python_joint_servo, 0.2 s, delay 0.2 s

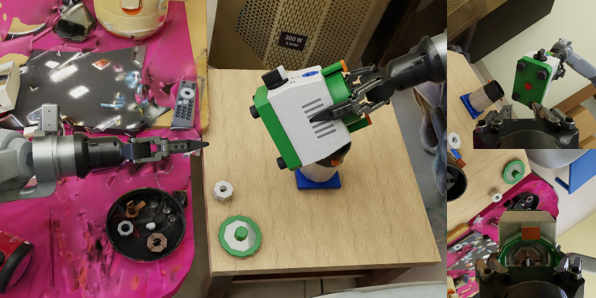R joints -113 -39 67 99 -74 24 49, 430 -60 266, -8 83 -56, -79 28 54, 80. L joints 146 25 -70 -92 -117 7 67, 406 118 201, 11 -99 -2, -52 -8 85, 33. Camera 3 205 869, 50 -16 -85, -9 -99 14
right.servo_j([-1.967, -0.681, 1.174, 1.721, -1.289, 0.424, 0.847])
right.gripper.move(0.080)
left.servo_j([2.541, 0.436, -1.228, -1.606, -2.047, 0.115, 1.163])
left.gripper.move(0.033)

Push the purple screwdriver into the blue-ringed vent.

right.servo_j([-1.967, -0.849, 1.201, 1.645, -1.464, 0.365, 0.827])
right.gripper.move(0.040)
left.servo_j([2.479, 0.388, -1.197, -1.536, -1.826, 0.004, 1.106])
left.gripper.move(0.034)
